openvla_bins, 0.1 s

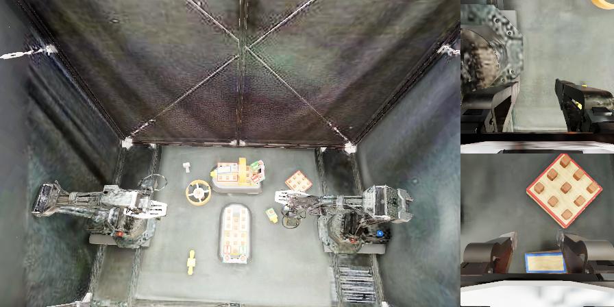R 278 190 1198, 10 4 99, 99 10 -10, 52. L -305 250 1023, 1 44 90, 100 2 -3, 45. Camera 1228, 0 -44 -90

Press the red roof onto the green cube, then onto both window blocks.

134 124 130 121 133 141 255 128 128 128 128 128 128 221
